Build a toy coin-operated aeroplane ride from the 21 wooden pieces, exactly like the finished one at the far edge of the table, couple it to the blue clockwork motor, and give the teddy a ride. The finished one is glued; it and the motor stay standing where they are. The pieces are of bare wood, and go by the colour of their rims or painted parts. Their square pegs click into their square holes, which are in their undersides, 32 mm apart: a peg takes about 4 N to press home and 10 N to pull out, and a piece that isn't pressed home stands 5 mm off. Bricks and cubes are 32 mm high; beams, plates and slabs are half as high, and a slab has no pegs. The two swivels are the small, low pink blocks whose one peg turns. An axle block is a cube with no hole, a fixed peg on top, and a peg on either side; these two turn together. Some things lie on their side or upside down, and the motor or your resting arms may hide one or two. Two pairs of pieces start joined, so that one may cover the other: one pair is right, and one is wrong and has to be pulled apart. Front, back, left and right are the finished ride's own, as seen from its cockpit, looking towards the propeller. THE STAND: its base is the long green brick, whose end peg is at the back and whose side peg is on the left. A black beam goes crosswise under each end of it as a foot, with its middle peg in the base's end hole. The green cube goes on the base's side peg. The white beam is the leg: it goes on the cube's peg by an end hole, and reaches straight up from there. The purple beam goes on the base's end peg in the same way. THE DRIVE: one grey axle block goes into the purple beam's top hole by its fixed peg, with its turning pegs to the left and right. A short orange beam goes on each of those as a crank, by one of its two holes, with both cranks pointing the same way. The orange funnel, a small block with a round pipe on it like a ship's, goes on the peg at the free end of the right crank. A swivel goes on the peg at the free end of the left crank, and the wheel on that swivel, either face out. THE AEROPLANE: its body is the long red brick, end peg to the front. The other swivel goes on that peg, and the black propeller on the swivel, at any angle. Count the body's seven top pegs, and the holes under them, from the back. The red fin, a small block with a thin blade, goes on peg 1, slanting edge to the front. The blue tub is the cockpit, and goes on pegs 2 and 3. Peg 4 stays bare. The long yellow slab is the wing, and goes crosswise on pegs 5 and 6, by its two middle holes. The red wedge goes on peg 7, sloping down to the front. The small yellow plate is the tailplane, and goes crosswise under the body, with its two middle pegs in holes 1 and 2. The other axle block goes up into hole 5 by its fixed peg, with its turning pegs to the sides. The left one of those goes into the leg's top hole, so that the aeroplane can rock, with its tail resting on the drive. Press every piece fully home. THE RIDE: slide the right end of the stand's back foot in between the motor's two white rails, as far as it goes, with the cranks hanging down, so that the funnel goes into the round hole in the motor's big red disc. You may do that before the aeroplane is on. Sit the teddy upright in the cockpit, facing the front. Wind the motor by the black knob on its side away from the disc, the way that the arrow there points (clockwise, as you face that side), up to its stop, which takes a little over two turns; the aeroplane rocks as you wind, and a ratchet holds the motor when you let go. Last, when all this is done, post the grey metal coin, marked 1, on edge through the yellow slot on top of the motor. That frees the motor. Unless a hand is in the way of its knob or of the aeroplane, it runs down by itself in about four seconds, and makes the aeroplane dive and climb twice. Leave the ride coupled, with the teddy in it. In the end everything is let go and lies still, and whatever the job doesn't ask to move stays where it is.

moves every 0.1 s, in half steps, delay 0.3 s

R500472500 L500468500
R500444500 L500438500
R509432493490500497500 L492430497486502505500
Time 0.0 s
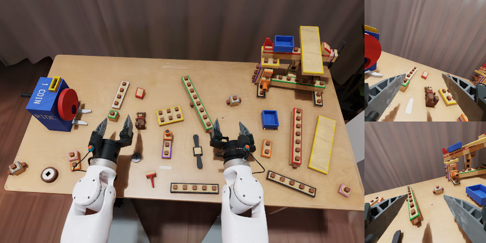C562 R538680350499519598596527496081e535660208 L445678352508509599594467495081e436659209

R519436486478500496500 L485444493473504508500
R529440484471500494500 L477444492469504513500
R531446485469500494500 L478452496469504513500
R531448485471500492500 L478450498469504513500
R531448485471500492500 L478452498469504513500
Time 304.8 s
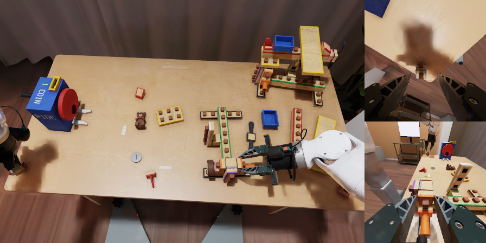C562 R541682312413549501499496600030e602601250 L362691316482597486558499418059e368605251

L492504499498500502500
hold
Le500490506
Le500490506
L496496502
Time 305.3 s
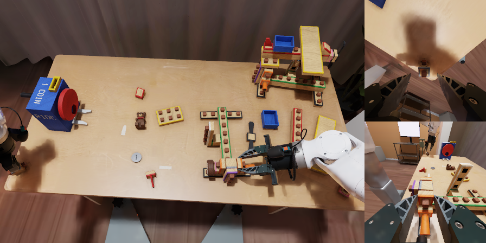C562 R541682312413549501499496600030e602601250 L359693316479597485558500419059e369606252

hold
L502502496
hold
hold
hold
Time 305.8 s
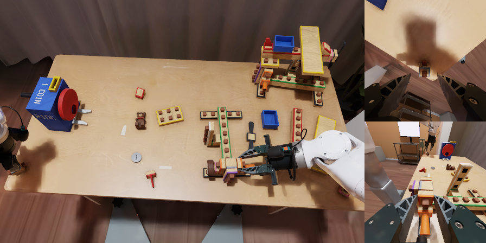C562 R541682312413549501499496600030e602601250 L359693317479597486558500419059e369605252

hold
L496516498
L492530495
L491536489
L495530490
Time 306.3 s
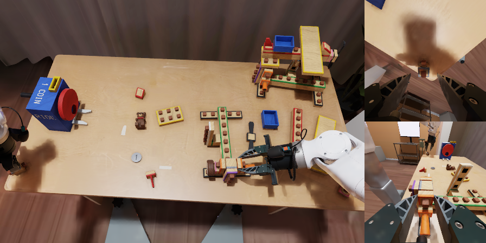C562 R541682312413549501499496600030e602601250 L359693317479597486558500419059e369605252

L497524492
L500522494
L498520494
L500514494
L500514494
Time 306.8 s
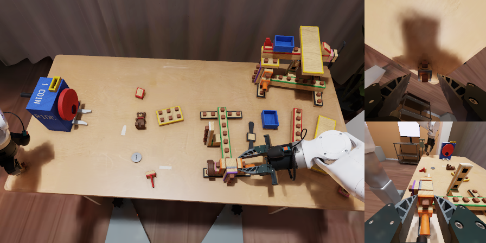C562 R541682312413549501499496600030e602601250 L357699316479597486558501419059e369607252

L500516496
L500516496
L502512496498500500460
L502506496498500500460
L502504498498500500460
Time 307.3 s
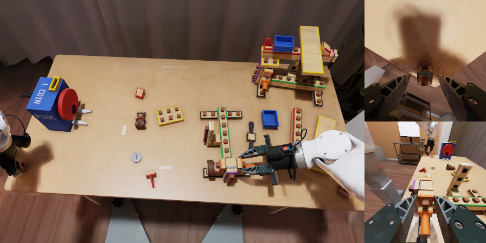C562 R541682312413549501499496600030e602601250 L356702315479597486558501419059e369608253

L502502498498500500470
L502502498500500500470
L502502498500500500470
hold
hold
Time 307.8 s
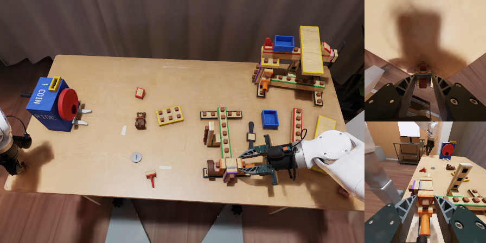C562 R541682312413549501499496600030e602601250 L356703315479597485558500419031e370608253

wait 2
L504476498
L506450500
L533436507
L563438511
L577456512504506498490
L569468512504508498490
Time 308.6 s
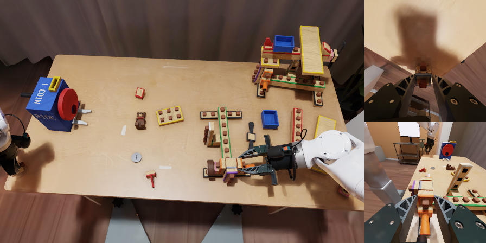C562 R541682312413549501499496600030e602601250 L359696313479596483559499419031e369606252

L567474509502508498490
L547482508502506498490
L549490512504510496490
L559494513503514494490
L575494514503518492490e506494520
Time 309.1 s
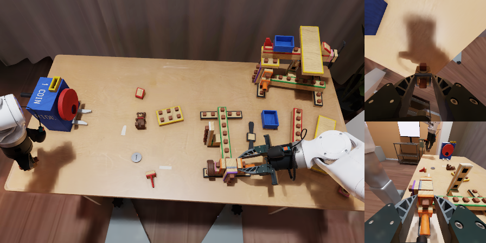C562 R541682312413549501499496600030e602601250 L375689315480597485555499417031e368604252

L549496512503510494490e503490516
L545492516504512496490
L559494515503516494490
L577496514503518492490
L549496510503512494490
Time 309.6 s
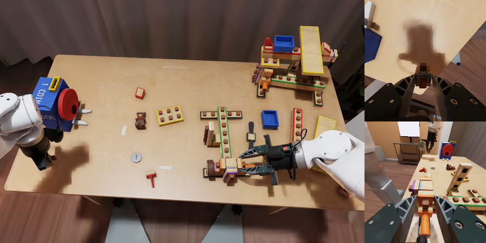C562 R541682312413549501499496600030e602601250 L389688316484598489546497411031e369604255

L549496512503512494490
L561496513503516494490e510496523
L578496516503520492490e513496531
L547492514504512496490
L549494514505512494490
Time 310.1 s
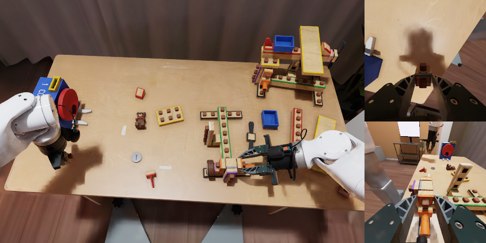C562 R541682312413549501499496600030e602601250 L404688318488599492535496406031e371606259

L561496515505514492490
L577496514503518490490
L551496512501512494490
L549494512503512494490e514492527
L561496513503516494490e517492531
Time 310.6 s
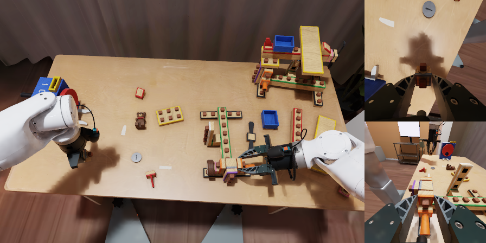C562 R541682312413549501499496600030e602601250 L421688321494600495520496402031e375607266

L572494516505520494490
L551494514503514494490
L549496512503512494490
L561496515503514494490
L576496516503518492490
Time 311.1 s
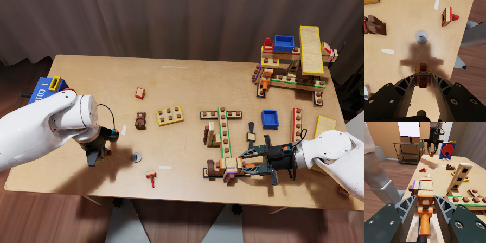C562 R541682312413549501499496600030e602601250 L434688322499600497509497400031e380608272

L549496512503512494490e520492526
L549496512503512494490e520488526
L558494517506516496490
L574494518505518494490
L549496514504512496490
